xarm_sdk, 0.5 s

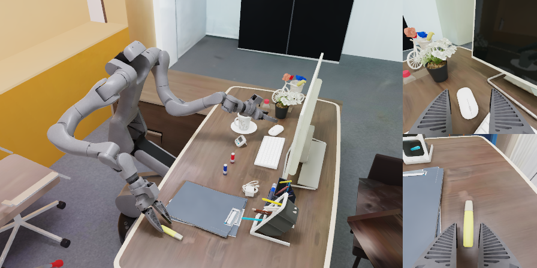R 387 -528 37, 62 -14 -77, -22 -98 0, 49. L 666 373 132, 60 63 -49, 72 -69 0, 89. Camera 901 -1460 1240, -29 77 -56, 94 35 0
right.set_servo_cartesian([387.1, -527.8, 37.0, -179.9, -39.5, -12.8])
right.set_gripper_position(346)
left.set_servo_cartesian([666.3, 372.6, 131.8, 180.0, -60.6, 46.3])
left.set_gripper_position(628)

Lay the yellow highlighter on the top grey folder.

right.set_servo_cartesian([395.9, -529.5, 25.1, -179.9, -39.7, -12.7])
right.set_gripper_position(356)
left.set_servo_cartesian([666.2, 372.8, 131.8, 180.1, -60.7, 46.2])
left.set_gripper_position(633)
